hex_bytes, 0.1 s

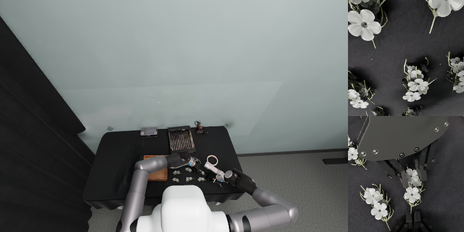R 249 1262 443, -50 79 36, 58 0 81, 3. L 203 1238 473, 49 87 -9, 18 0 98, 18. Camera 1277, -1 76 65, 100 1 0

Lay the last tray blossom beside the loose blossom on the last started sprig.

800800800800800800FFF7FF8068087FE7FE7F3CE4
